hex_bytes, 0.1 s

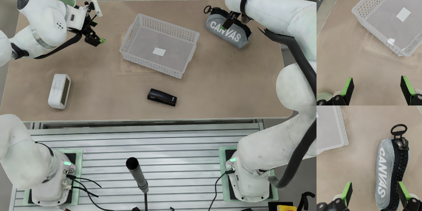R 286 954 732, -23 97 12, 53 2 85, 82. L -237 960 675, 49 84 24, 41 2 -91, 82. Camera 1085, 0 94 35, 100 0 0

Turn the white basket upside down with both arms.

81371D84A82C90C7A50008517E685773B8318F2000
